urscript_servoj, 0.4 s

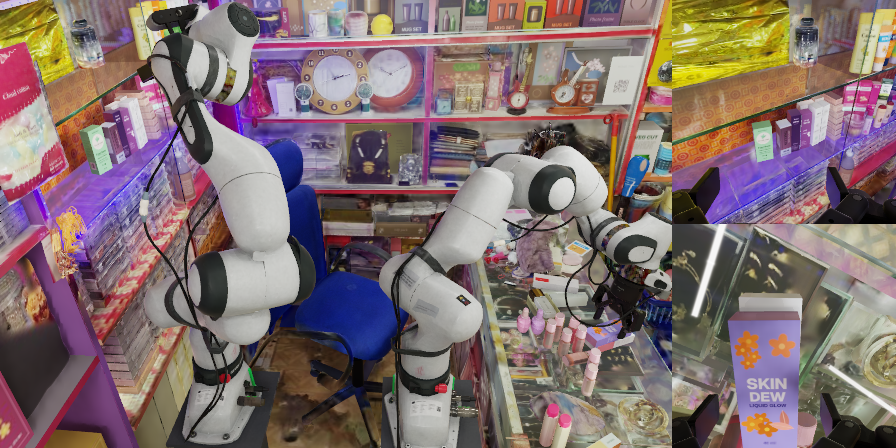R joints -47 40 -16 -100 13 125 -6, 288 -778 58, -10 19 -98, -90 -44 1, 84. L joints 39 -70 -16 -125 15 116 -30, 270 367 802, 51 76 -40, 83 -56 0, 89. Camera -889 -178 1111, 85 11 -52, 10 -99 -5
servoj([-0.8275, 0.7022, -0.2797, -1.7468, 0.2346, 2.1836, -0.1062]) # right
rq_move(15) # right
servoj([0.6827, -1.2145, -0.2734, -2.1900, 0.2661, 2.0193, -0.5280]) # left
rq_move(1) # left

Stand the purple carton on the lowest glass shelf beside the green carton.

servoj([-0.8336, 0.7333, -0.2736, -1.7160, 0.2400, 2.1868, -0.1079]) # right
rq_move(16) # right
